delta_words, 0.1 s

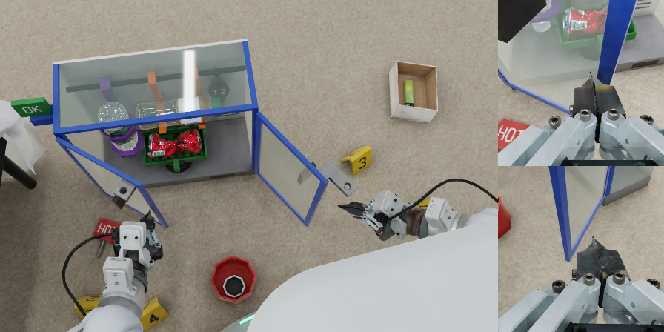R 193 1014 289, -76 55 35, 42 0 91, 0. L -203 1008 274, 5 53 84, 100 0 -6, 0. Camera 1172, 0 94 35, 100 0 0

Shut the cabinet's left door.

R left 37 up 7 away 13 tipaway 1 ccw 1 tipleft 1 L right 14 up 2 away 38 tipaway 0 open 1
